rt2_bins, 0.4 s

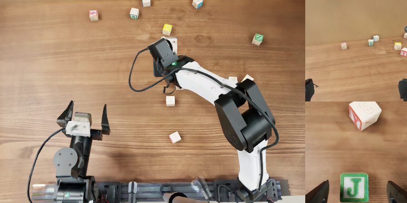R 448 -17 41, 56 -2 -83, 2 -100 4, 61. L 243 232 181, 99 -11 -8, -12 -99 -7, 94. Camera 21 46 902, 31 0 -95, -2 -100 0

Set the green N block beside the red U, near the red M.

0 134 81 149 129 136 116 87 128 128 128 128 128 128 0
